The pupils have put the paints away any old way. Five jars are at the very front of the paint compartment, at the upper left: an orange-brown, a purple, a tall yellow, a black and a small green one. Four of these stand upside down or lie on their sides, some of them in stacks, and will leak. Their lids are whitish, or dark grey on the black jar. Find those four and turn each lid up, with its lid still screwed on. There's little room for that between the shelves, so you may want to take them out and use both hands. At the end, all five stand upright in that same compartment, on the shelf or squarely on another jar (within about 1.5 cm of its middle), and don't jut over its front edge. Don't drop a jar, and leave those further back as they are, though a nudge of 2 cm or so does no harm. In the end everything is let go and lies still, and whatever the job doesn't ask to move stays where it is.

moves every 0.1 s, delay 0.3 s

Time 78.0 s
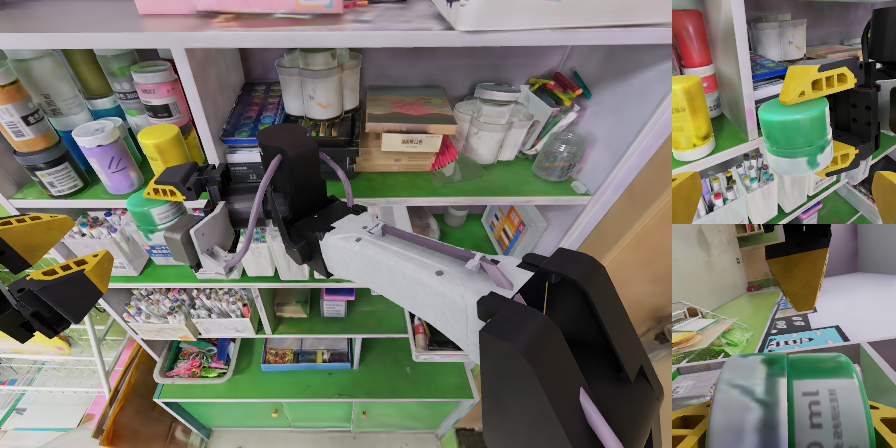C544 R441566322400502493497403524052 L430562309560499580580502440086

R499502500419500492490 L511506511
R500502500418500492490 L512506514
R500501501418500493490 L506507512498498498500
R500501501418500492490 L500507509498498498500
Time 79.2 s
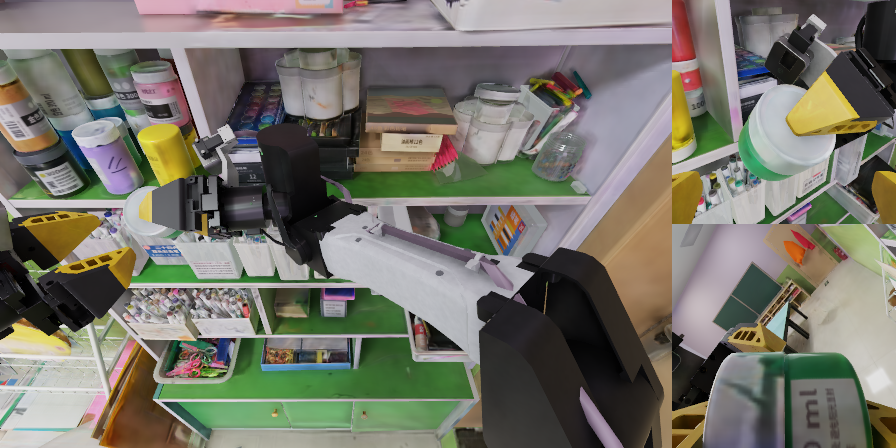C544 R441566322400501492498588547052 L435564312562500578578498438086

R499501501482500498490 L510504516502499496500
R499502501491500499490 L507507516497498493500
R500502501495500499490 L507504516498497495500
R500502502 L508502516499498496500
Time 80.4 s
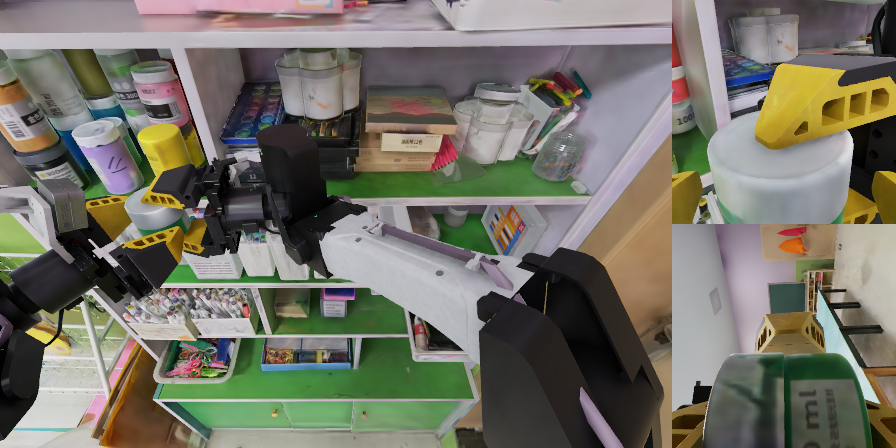C544 R441567322400502492502600497052 L443566323562496578578500438086

L500489505
R499502500 L499488503503499501500
R499502500 L499488502503500501500
R499503501 L499489502503500501500
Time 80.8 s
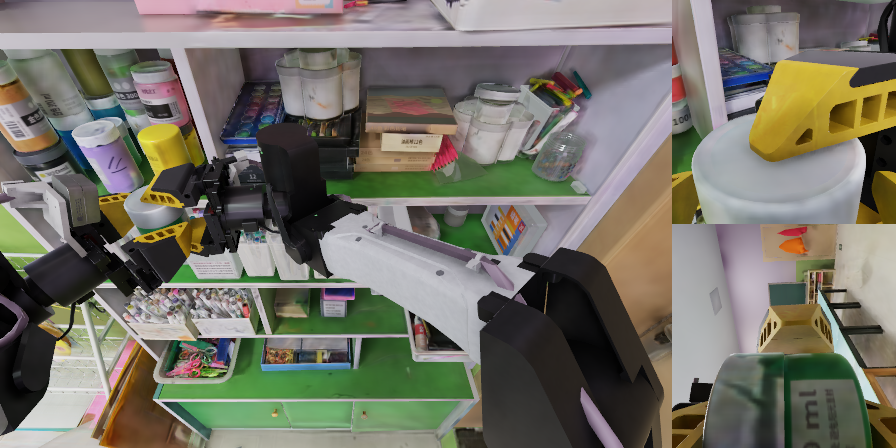C544 R441566322400502492502600497052 L445567325562496578578499438086

R499502501 L500491501
R499502501 L500496501
R499503501 L500497500501500500461
R499504501 L500498500500500500461
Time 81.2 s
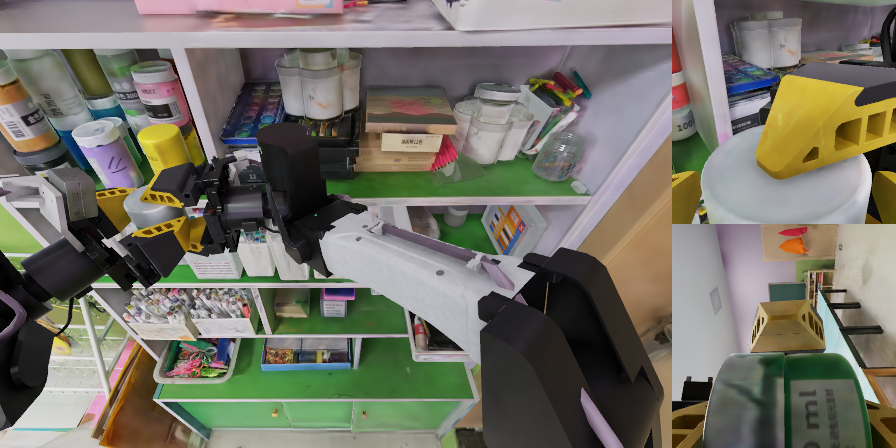C544 R441566322400502492502600497052 L445565325562495579579500438086

R500503501 L500499500500500500481
R500504501 L499498500500499500488
R499504500 L499499500500499500488
R499504500 L499499500500499500488
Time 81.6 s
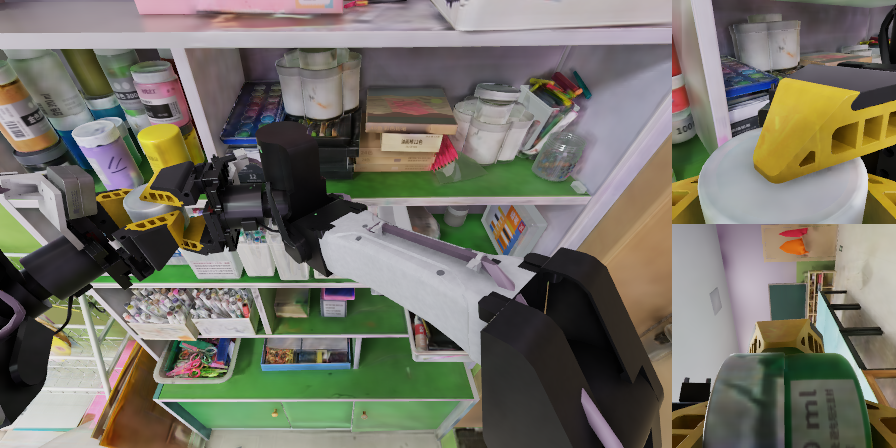C544 R441566322400501492502600498052 L445564325562495578578501438060

R500504500
R500504501
R500504501
R500503500
R499503500
R500503500
R500503500 L500498500
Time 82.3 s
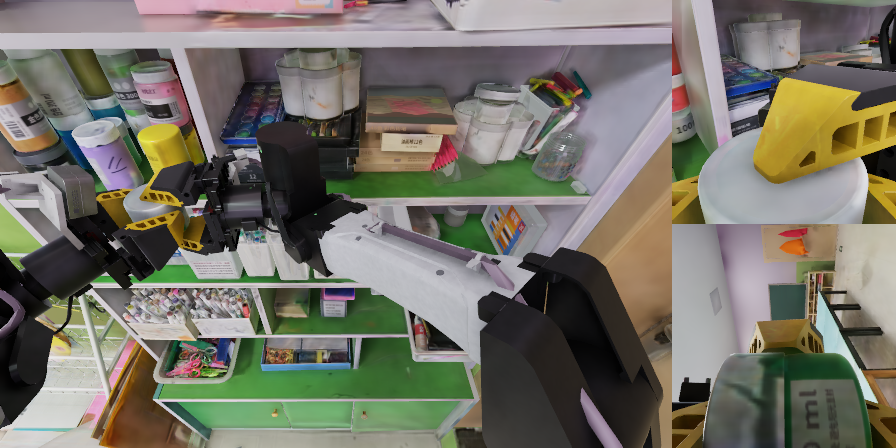C544 R441566322400501492502600498052 L445564325562495578578501438060

R500502500 L500498500
R500502500 L500498500
R500502500 L500498500
R500502500 L500498500
R500502500 L500498500
R500502500
R500502500
R500502500500500500540
R500502500500500500540
R500502500500500500525
R500503500 L503500498500503500490
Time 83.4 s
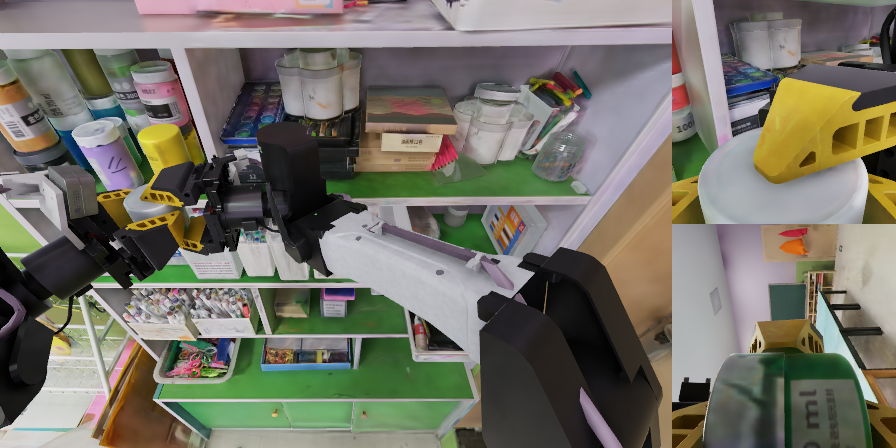C544 R441566322400501492502600498068 L445564326561495579579500439060

R500503500 L503500497500504500490
R500503500 L503500497500503500490
R500503500 L503500498
R500503500 L502501498
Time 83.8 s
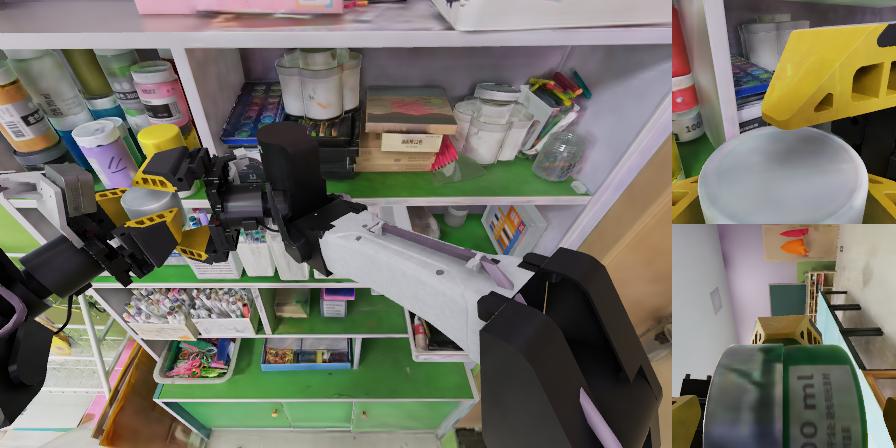C544 R441566322400501492501600498093 L444564326559495580581501441060

R515503501 L502500498
R530503503 L501501499
R533498502
R542484502 L488499501501499500490
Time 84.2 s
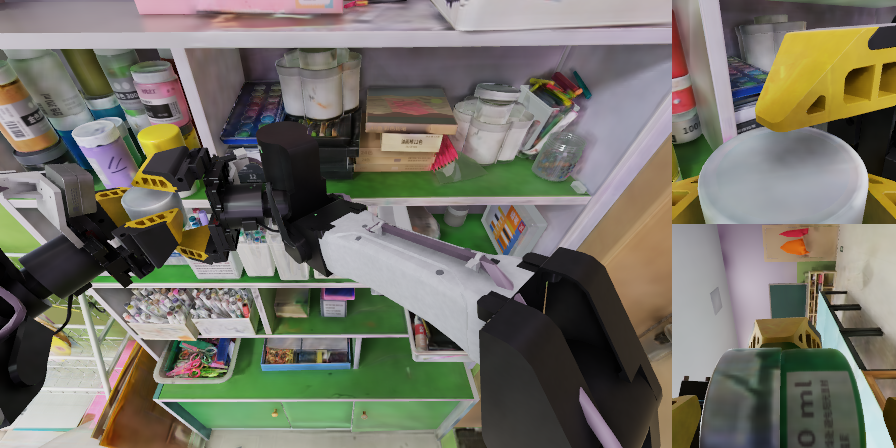C544 R441566322400501492501600498093 L444564326560495580580501440060

R548484504 L473497503501495500490
R550485502 L464498504499493499490
R548486501 L460494510499487498490
R543480496503498502500 L461493515498484498490
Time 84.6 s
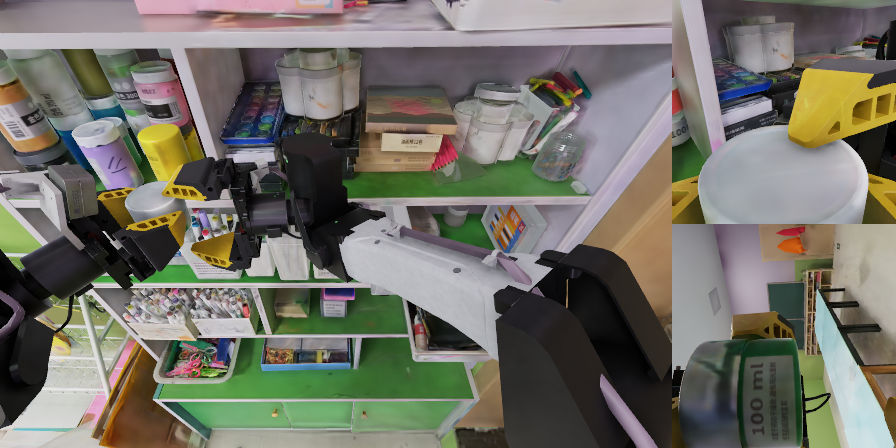C544 R452570323400502492503600496094 L444563325563494578578502437060

R532475491505497503500 L468495514498485498490
R521474490506498503500 L463494518498481498490
R511477489505498503500 L457493520498477498490
R506480490504498502500 L461495518499479499490
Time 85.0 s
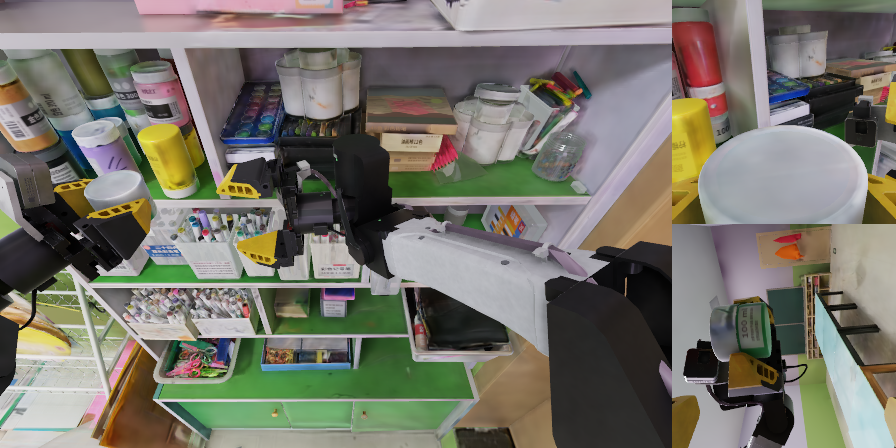C544 R465572327400503494503600493094 L433559327553493585585502447060

R506481492504499502500 L458493518500477500490
R506480493504499502500 L454494519499476499490
R506480493504499502500 L459496517499478500490
R505482494503499502500 L456495517499477500490
